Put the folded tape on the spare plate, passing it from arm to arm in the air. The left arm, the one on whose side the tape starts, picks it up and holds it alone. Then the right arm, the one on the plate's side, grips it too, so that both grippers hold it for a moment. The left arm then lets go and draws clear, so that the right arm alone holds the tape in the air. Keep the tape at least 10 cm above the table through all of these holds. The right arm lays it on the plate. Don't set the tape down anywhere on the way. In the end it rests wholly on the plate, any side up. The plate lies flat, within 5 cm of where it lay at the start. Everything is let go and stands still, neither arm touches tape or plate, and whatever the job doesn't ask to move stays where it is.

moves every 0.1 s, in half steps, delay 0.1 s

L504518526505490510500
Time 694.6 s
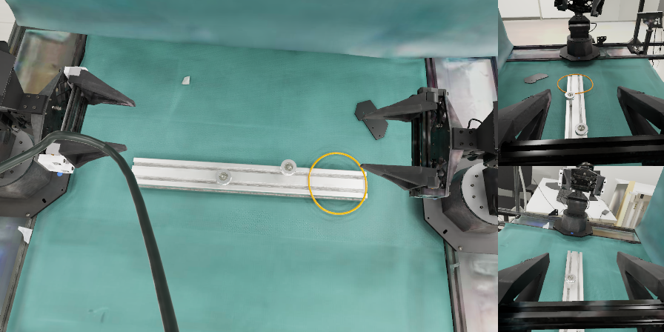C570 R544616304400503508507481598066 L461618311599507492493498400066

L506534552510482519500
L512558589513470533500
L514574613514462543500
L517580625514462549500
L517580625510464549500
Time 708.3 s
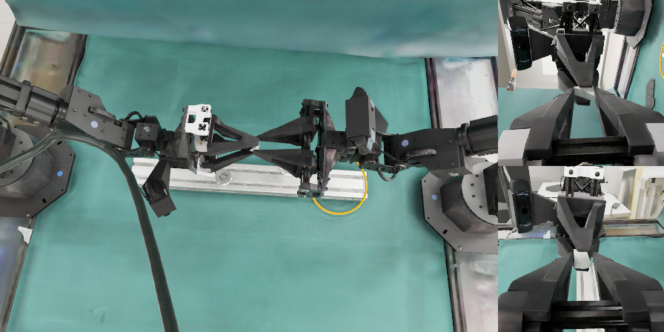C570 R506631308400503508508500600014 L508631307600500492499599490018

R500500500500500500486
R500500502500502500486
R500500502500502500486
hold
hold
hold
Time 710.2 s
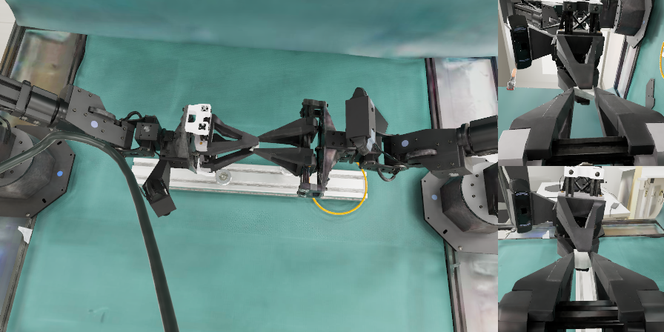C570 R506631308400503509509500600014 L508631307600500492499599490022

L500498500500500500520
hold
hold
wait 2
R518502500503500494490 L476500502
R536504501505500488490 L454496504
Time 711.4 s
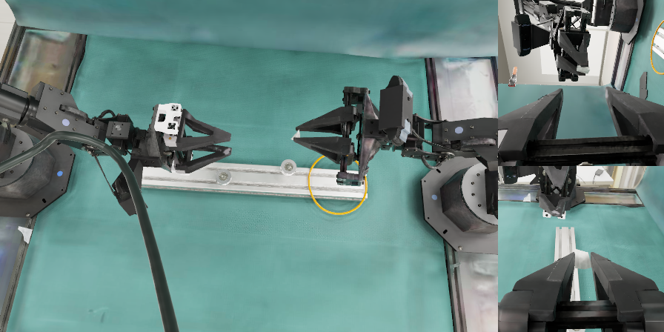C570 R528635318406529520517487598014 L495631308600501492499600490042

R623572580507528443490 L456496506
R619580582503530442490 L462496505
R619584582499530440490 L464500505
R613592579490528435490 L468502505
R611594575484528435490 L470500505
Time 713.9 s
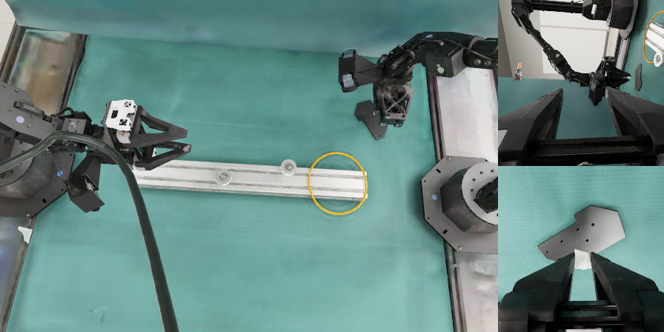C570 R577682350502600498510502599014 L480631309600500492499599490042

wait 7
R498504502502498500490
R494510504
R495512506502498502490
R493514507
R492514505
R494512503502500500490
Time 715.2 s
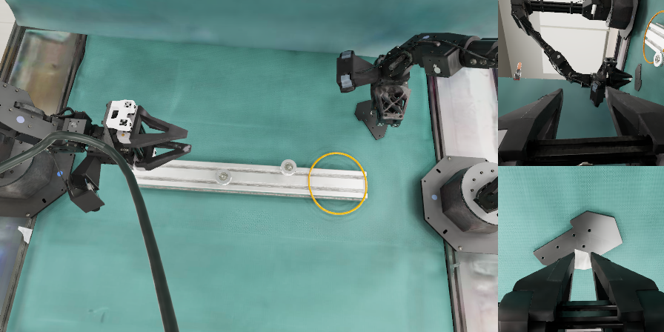C570 R576684351501600499509501600014 L480631309600500492499599490042

R496512502
R496514502
R498512500
R500508496
R500504498
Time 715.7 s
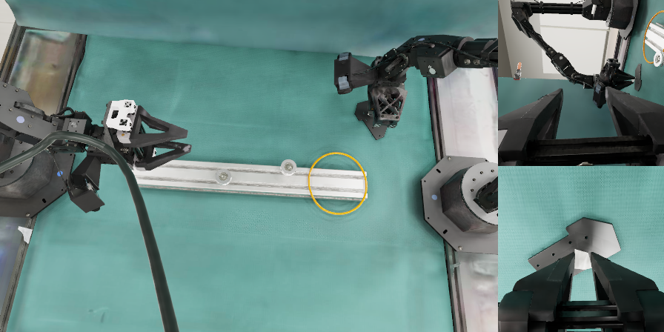C570 R576686352501600500509500600014 L480631309600500492499599490042

R498502496
R500502496
R500502496
R499502494
R501504494
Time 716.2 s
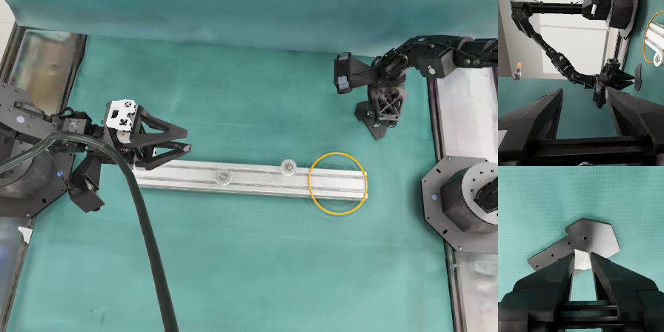C570 R575686353501600500510500600014 L480631309600500492499599490042

R501508494
R503510494
R503508494498500498490
R503508494
R505510492496500496490
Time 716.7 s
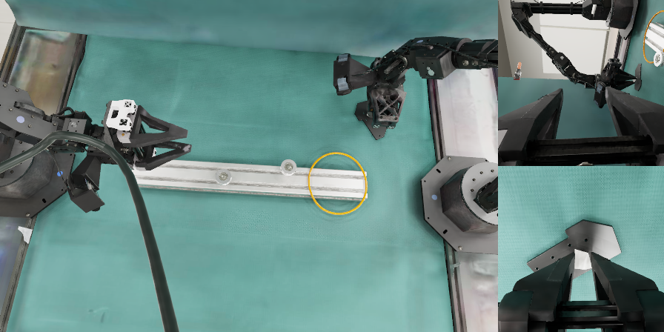C570 R575687352501600500509500600014 L480631309600500492499599490042

R500500500500500500490
R500500500
hold
hold
R500500500500500500529
R500500500500500500529
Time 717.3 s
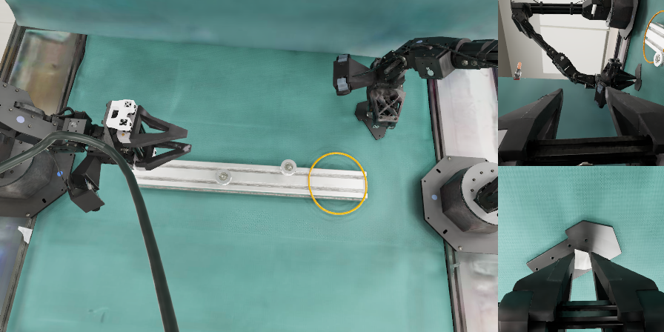C570 R575687352501600500509500600019 L480631309600500492499599490042

R500500498500500500522
R500500500500500500505
hold
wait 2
R500480500
R500460500
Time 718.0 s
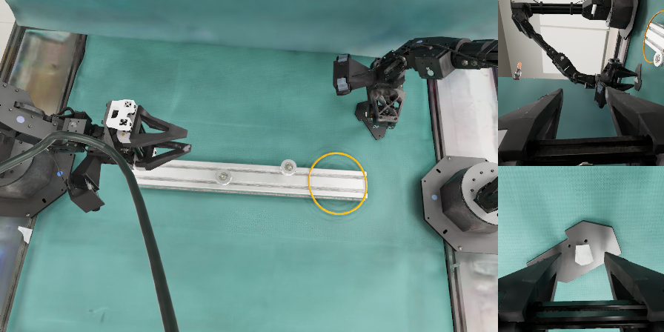C570 R575687352501600500510500600041 L480631309600500492499599490042

R498424502
R494400504
R494400504
R495408506
R494434504
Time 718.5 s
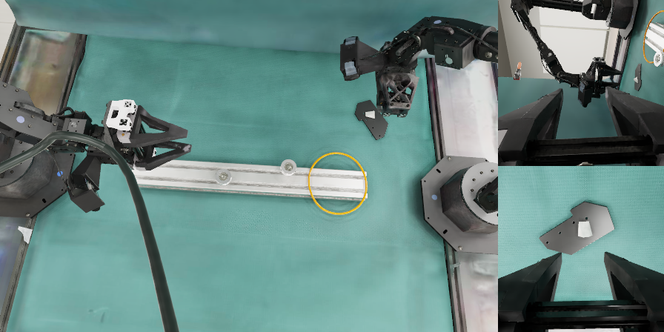C570 R576670352502600499509501600041 L480631309600500492499599490042

R496454504
R496474504
R495482506
R495488506
R495490506
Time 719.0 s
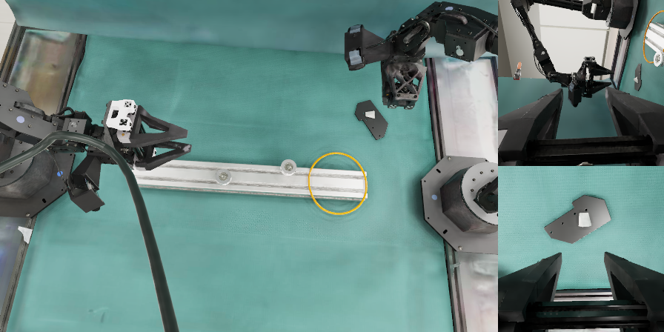C570 R576665352502600499509501600041 L480631309600500492499599490042

R494492504
R495490506
R496494504
R496496504
hold
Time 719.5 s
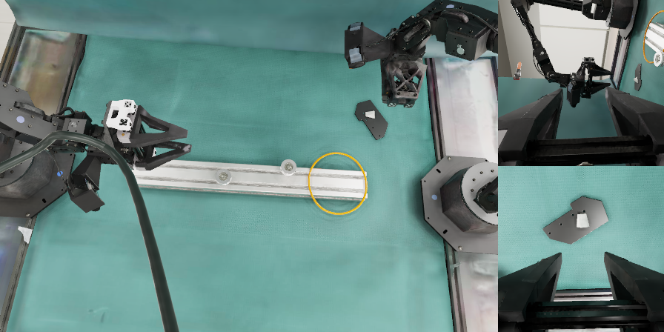C570 R575664352501600500509500600041 L480631309600500492499599490042

hold
hold
hold
hold
hold
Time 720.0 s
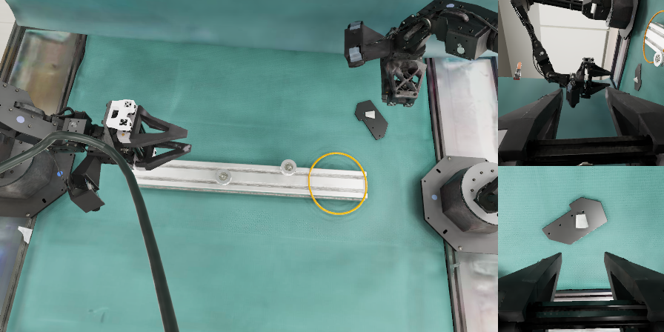C570 R575664353501600500509500600041 L480631309600500492499599490042

hold
hold
hold
hold
hold
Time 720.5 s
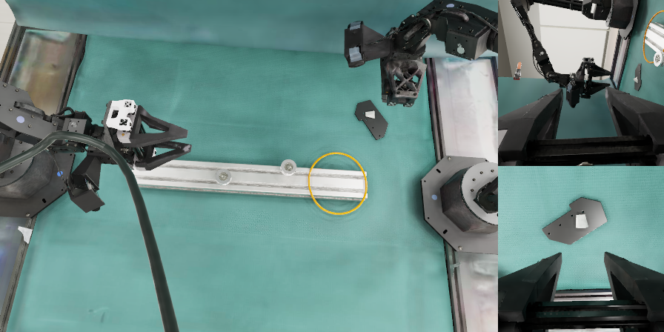C570 R575664353501600500509500600041 L480631309600500492499599490042

hold
hold
hold
hold
hold
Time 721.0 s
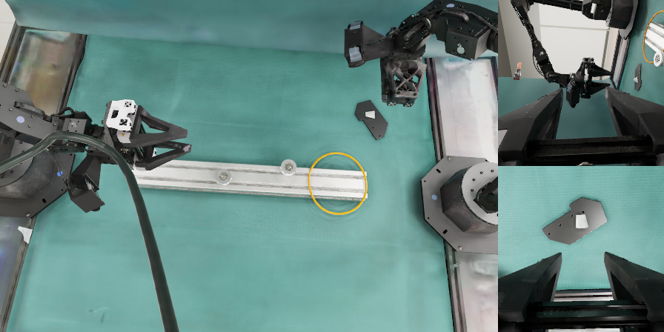C570 R575664353501600500509500600041 L480631309600500492499599490042

done
